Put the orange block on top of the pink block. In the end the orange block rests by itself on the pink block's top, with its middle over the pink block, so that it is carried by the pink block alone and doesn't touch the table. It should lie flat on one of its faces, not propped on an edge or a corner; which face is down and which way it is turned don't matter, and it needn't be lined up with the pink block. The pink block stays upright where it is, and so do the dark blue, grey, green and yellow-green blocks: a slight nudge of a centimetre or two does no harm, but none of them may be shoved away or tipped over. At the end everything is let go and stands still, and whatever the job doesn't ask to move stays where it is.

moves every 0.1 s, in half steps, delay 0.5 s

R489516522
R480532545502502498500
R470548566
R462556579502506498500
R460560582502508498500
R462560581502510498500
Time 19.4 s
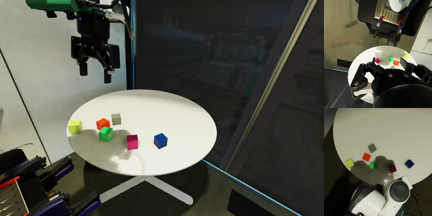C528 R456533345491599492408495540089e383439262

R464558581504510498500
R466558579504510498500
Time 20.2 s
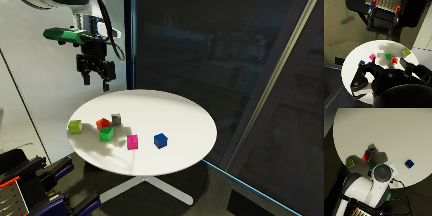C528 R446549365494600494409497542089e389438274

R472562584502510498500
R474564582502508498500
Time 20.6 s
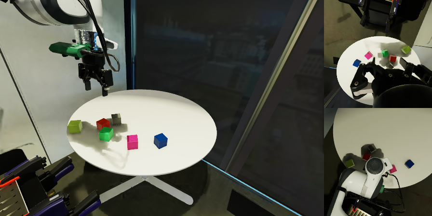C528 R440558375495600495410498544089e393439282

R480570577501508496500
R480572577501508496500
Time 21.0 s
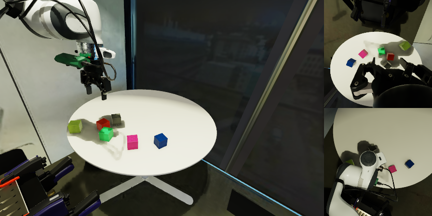C528 R435568385495600497411497546089e397441292

R489558556501506496500
R486568560501506496500
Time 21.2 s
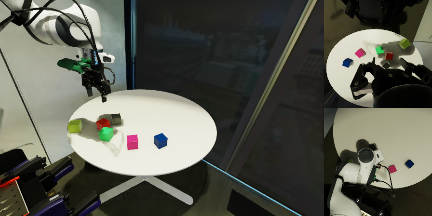C528 R433573390496600498412498547089e399443298

R483578559501506496500
R487580554501506496500
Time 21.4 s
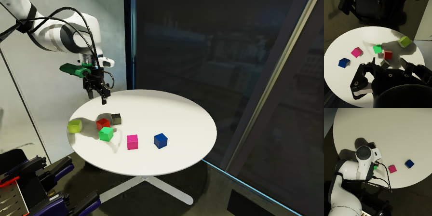C528 R431578394496600498412498548089e401445302

R492572545501506496500
R499560538501506496500
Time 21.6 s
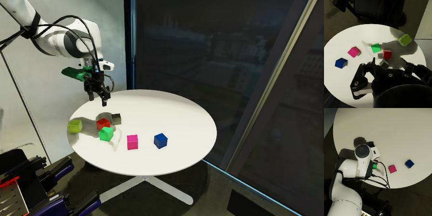C528 R430582397497600498413498549089e402447307

R504544534501506496500
R508534527501504496500
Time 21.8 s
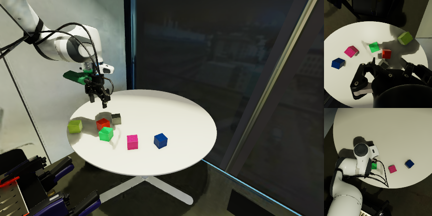C528 R428587400497600499413498550089e403449311

R509528521501504494500
R508524517501504494500
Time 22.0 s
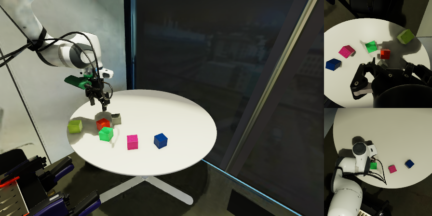C528 R426593403498600499414498550089e404452315

R508522515
R508520513
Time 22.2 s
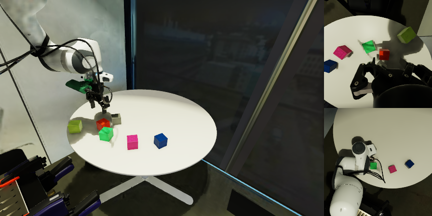C528 R426597404497600499414498551089e405455319

R508518513
R510518513
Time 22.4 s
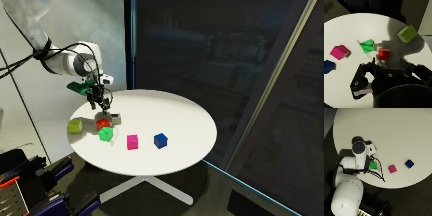C528 R426600405498600499414498551089e406456321

R510514513
R510508513
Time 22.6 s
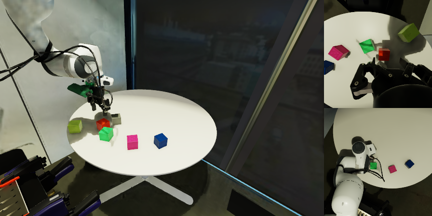C528 R426601406498600499414499552089e406457322

R510504513
R507500511
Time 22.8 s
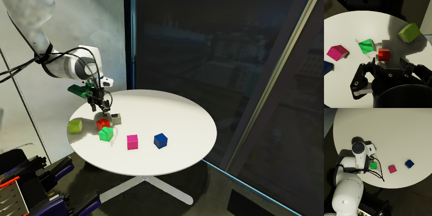C528 R425603406498600499414499552089e406458323

R507500511
R507500509
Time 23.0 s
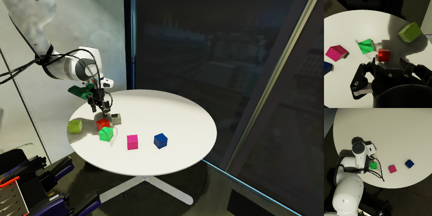C528 R425604406498600499414499552089e406459323

R507500507
R505500505
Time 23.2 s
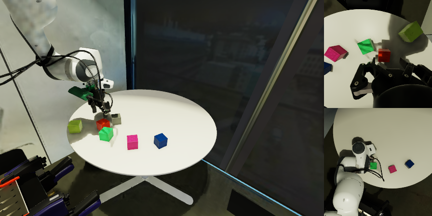C528 R426605406498600499414499552089e406459324

R502500504
hold
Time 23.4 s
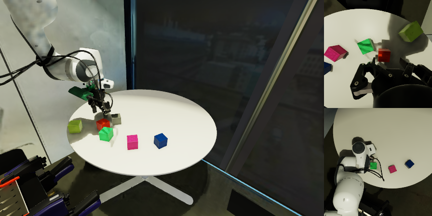C528 R426605406499600499415499552089e406459324

hold
hold
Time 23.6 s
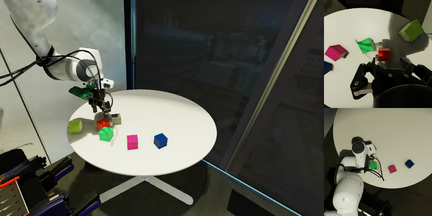C528 R426604407500600500415500552089e406459324

hold
R506522501
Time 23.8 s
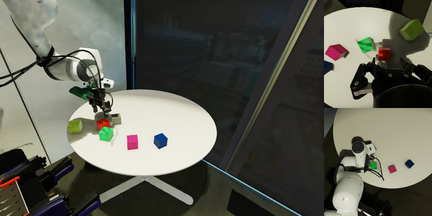C528 R426604407500600500415500553089e406460324

R513544504500502502500
R513544504
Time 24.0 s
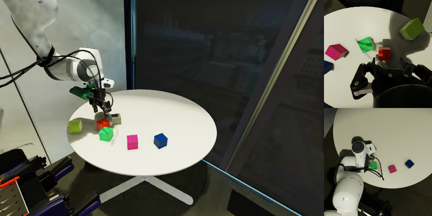C528 R427605408500600500415500553089e406460325

R509550505
R505548505
R501544506
R501538504
R501530504
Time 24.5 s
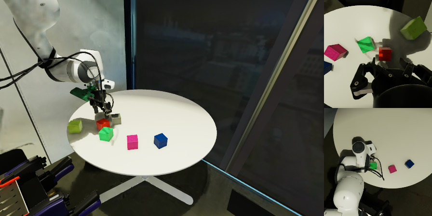C528 R428608408500600500415500553089e407462326

R501524504
R501520504
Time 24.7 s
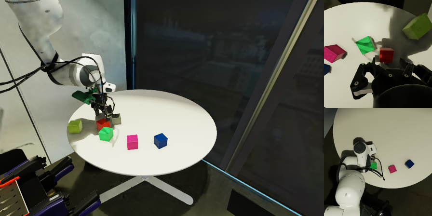C528 R428612408500600500416500554089e408464328

R501518504
R500518502
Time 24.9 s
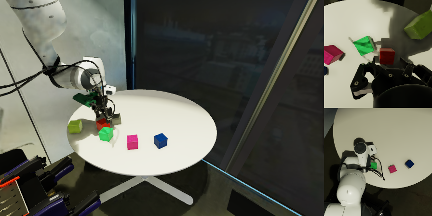C528 R428615408499600500416500554089e408466330

R500518502
R500512502
